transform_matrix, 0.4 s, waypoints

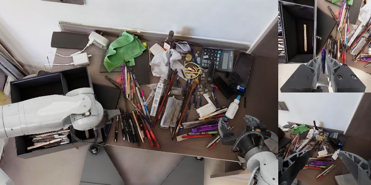R 353 -304 236, 78 23 -59, 27 -96 -2, 79. L 307 135 155, 8 -10 -99, 38 -92 12, 10. Camera 104 -18 1148, 32 4 -95, 13 -99 0
right matrix: 0.568 0.269 0.777 0.353 0.142 -0.963 0.230 -0.304 0.810 -0.020 -0.586 0.236; gripper: 0.079
left matrix: 0.919 0.384 0.085 0.307 0.391 -0.915 -0.098 0.135 0.040 0.123 -0.992 0.155; gripper: 0.010

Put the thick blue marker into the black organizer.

left matrix: 0.927 0.362 0.101 0.308 0.372 -0.921 -0.111 0.188 0.052 0.140 -0.989 0.154; gripper: 0.000
